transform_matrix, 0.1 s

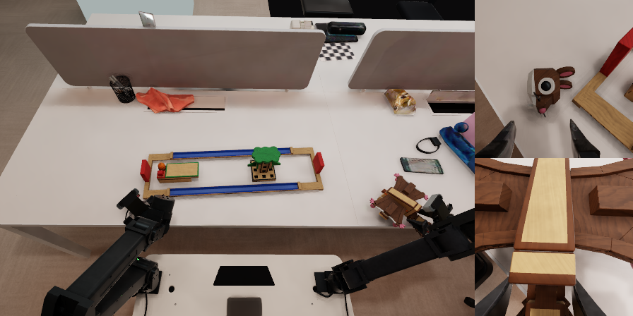R 210 -614 51, 53 47 -71, 66 -75 0, 49. L 222 367 71, 53 62 -58, 77 -64 3, 49. Camera -93 41 915, 53 -2 -85, 0 -100 2
right matrix: 0.535 0.657 0.532 0.210 0.463 -0.754 0.466 -0.614 0.707 -0.003 -0.707 0.051; gripper: 0.049
left matrix: 0.353 0.772 0.529 0.222 0.466 -0.635 0.616 0.367 0.811 0.029 -0.584 0.071; gripper: 0.049

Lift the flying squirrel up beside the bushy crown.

right matrix: 0.539 0.648 0.538 0.219 0.463 -0.762 0.454 -0.611 0.704 0.004 -0.710 0.040; gripper: 0.050
left matrix: 0.352 0.772 0.530 0.221 0.467 -0.635 0.615 0.366 0.811 0.031 -0.584 0.071; gripper: 0.050
